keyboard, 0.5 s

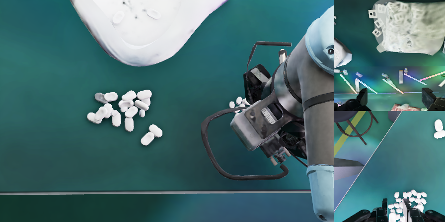R 208 759 191, 0 100 -1, -57 1 82, 29. L -320 372 276, 0 88 47, -100 0 -1, 87. Camera 790, 8 96 27, 100 -9 0

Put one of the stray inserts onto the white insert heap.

R> d10 w4 x1
